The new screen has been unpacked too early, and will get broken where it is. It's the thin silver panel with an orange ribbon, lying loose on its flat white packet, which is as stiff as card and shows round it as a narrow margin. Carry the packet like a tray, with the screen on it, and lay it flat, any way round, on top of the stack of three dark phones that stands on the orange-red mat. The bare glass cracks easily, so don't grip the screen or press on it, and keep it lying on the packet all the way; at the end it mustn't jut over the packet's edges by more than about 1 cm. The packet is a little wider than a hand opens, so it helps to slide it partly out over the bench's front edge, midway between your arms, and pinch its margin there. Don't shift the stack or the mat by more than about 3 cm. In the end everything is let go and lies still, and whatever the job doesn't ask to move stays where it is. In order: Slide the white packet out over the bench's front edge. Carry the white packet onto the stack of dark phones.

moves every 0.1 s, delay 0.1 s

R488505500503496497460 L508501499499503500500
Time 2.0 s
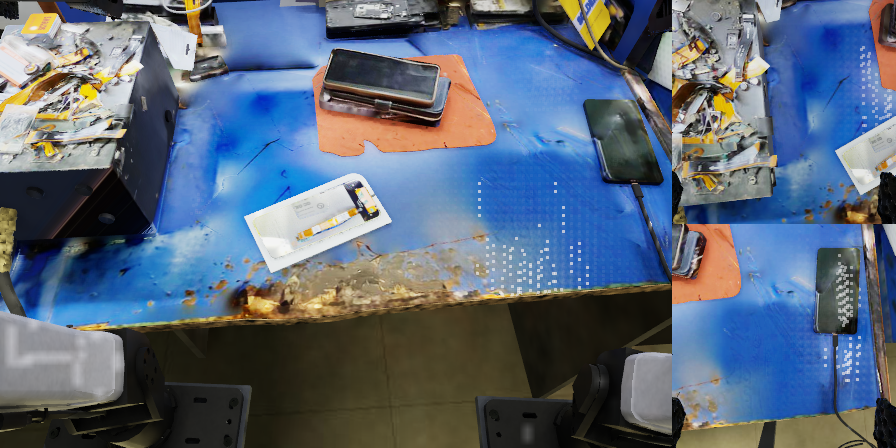C558 R578564336501589546600501496094 L443561343505588548600498493094

R475510499506493493460 L516503499497506501500
R464513497509489490460 L526505498495510501500
R462507496514489488475 L531508496492512502500
R473500499516493489485 L526508494492510502500
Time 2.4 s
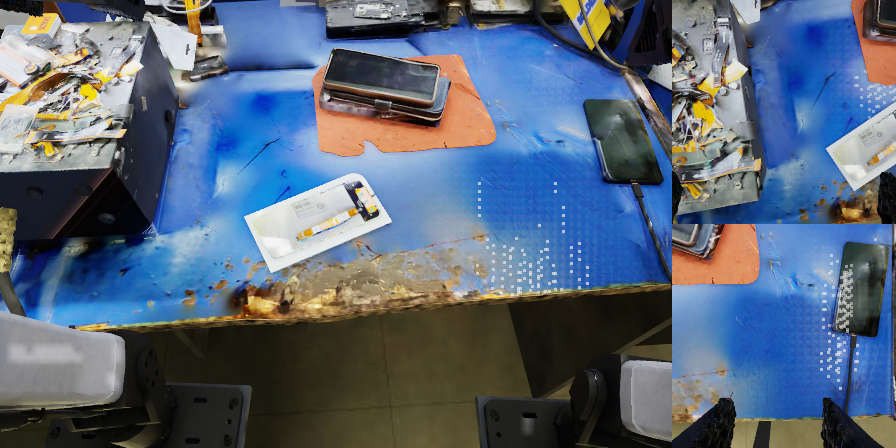C558 R567571334500588547599495511033 L451562344511589545598498482094

R475503500517494489500 L525507493492510503500
R475505501517494488500 L524506492492510503500
R477505500515495489500 L522505493493509503500
R478504499516495490500 L521507493493509504500
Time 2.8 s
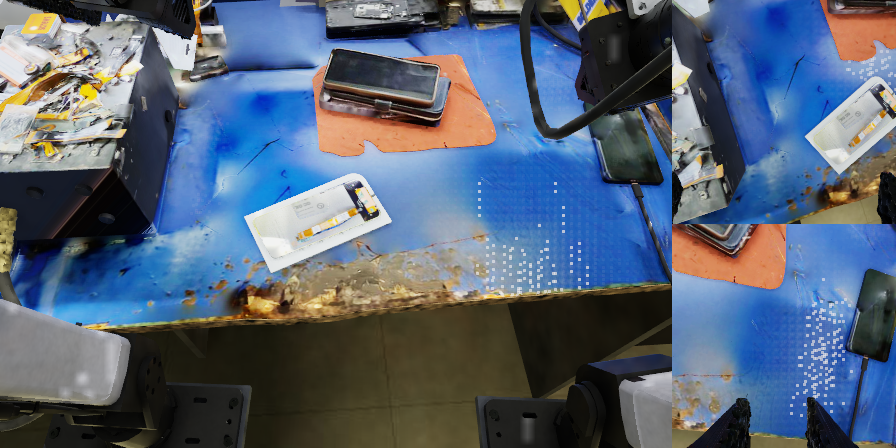C558 R556577330502583555595482524030 L461566343515592536595497469094

R478504498518495490500 L521508492492510504500
R480505497516495491500 L518507492493509504500
R479504495517495491500 L518509493492510504500
R479504495518496491500 L518511493492512504500
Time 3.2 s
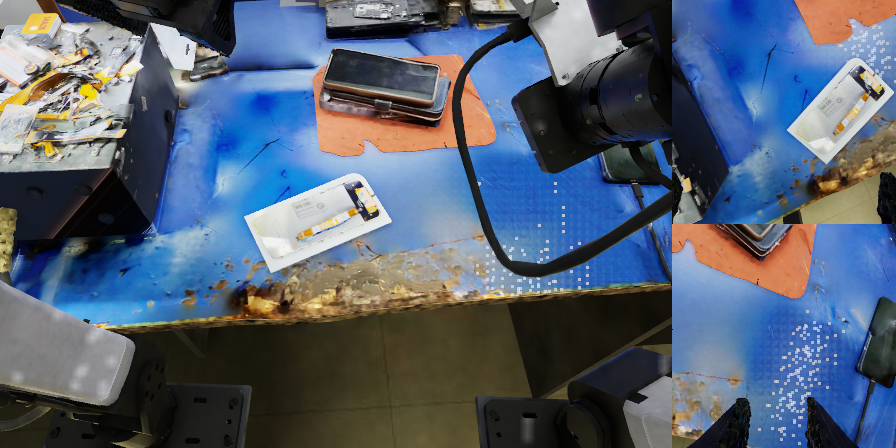C558 R547583327503577564589468534030 L469569342517594528591496459094

R480505494517496492500 L517510493493511504500
R482506493517497493500 L517512493493513504500
R482506492518497493500 L518513492492514504500
R483505492516497494500 L515513492492513504500
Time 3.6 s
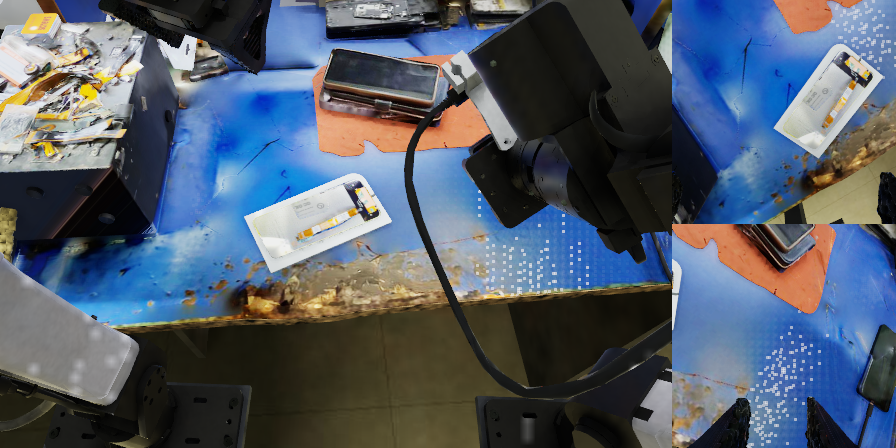C558 R538589322502569572578454542030 L476573342518596521585495448094

R484506491517496494500 L515517492492514504500
R484507490518496494500 L516518492492515503500
R485507491516496495500 L514517492492513503500
R484508490516496494500 L515522491490514503500
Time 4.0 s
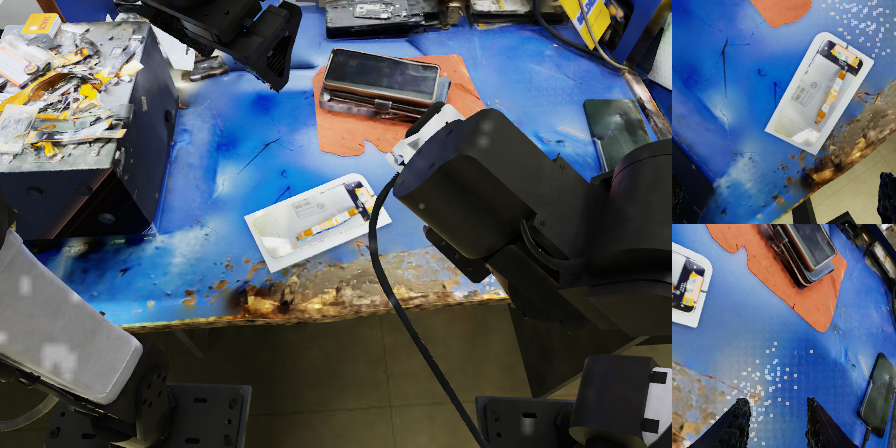C558 R530595316498561579567442547030 L481578342517598514578495438094

R483511489516495493500 L515527491489515503500
R485511489514496494500 L513524490490514503500
R486513488515495494500 L514526491490515502500
R485514487516494494500 L515527493490517502500
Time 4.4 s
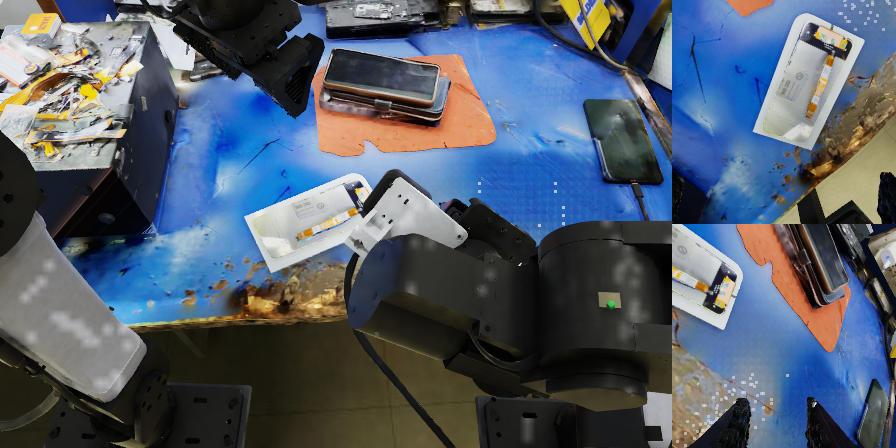C558 R524601311495553585555431546030 L485585340515599503570491430094

R487510488515494495500 L513524494491515501500
R487513487515493494500 L513528494490516501500
R486514486516492494500 L512531493490517501500
R489511488514493495500 L510525492491514501500
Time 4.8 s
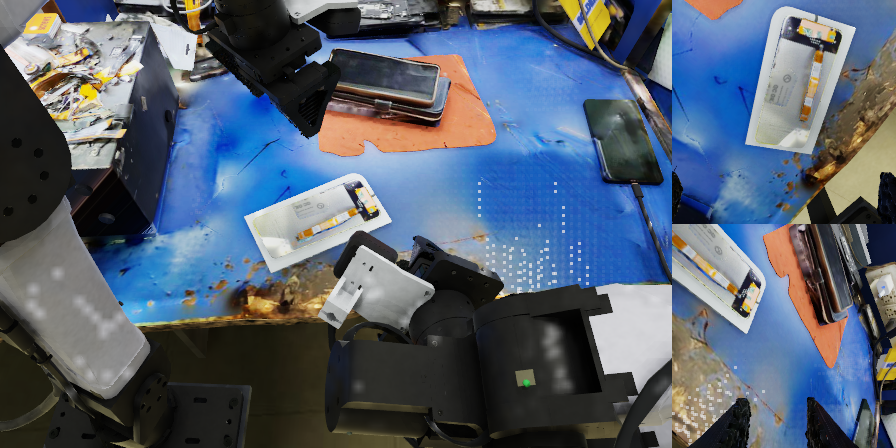C558 R518609305489544589541421545030 L489593341514599495560487421094

R489513488515492495500 L510530492490515502500
R487514487516490495500 L510533493490517502500
R490511489513492496500 L507528492491514501500
R491512490513492495500 L506533492492511501500
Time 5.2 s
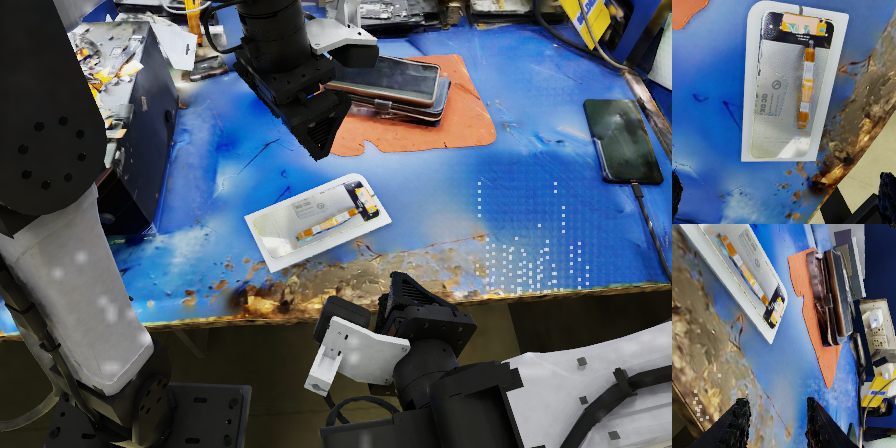C558 R514616300482537591526412541030 L492602340510598486549482415094

R490511490514491496500 L505536492494508500500
R492512490513491495500 L505534493495506500500
R493514490514489493500 L505538494496505500500
R492513491514489493500 L505536496497503499500
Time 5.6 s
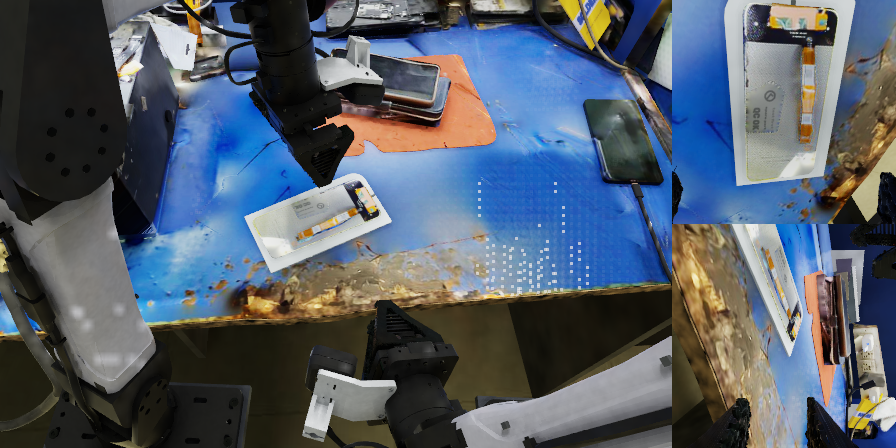C558 R511622296476531592518408536030 L493613339509598483545480413094

R493512491514489492500 L504532496497503499500
R494511493513489492500 L504527496497502499500
R495508494513490494500 L503522496497502499500
R496508495512490494500 L502518494497502500500
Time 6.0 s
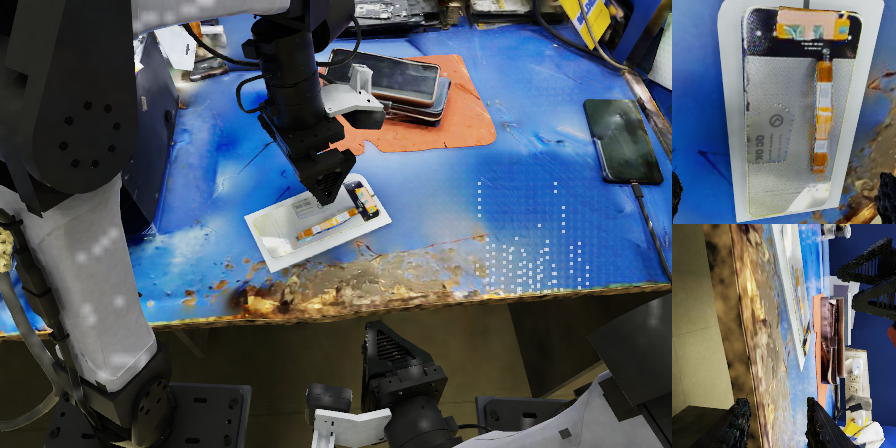C558 R510629293468526591505404529030 L493621340510598483545481413094

R495506495512492494500 L501516494496502500500
R496501497510494497500 L501513493496502501500
R496499498509494497500 L500511492496502501500
R499499499509494497500 L499509491495502501500
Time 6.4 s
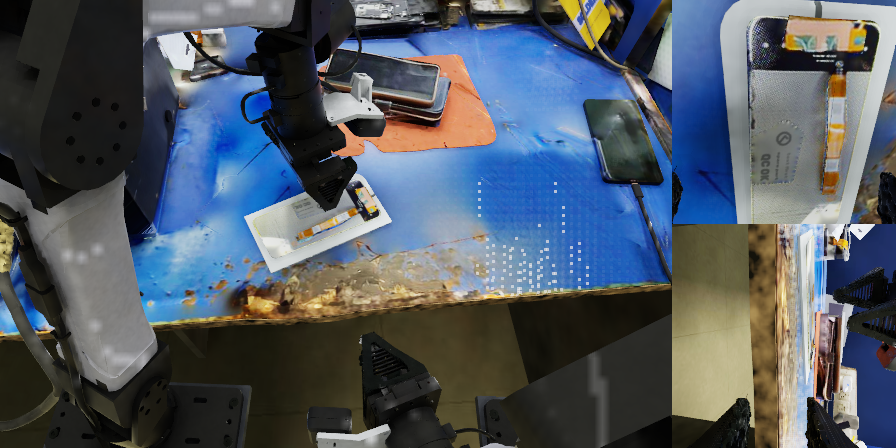C558 R509632292463523590499403524030 L494624340510598484544481412094

R500501499509495496500 L498509490495502501500
R499502498509495496500 L498509490495502501500
R499500498509496497500 L498509490495502501500
R501497500508497498500 L498507490495502501500
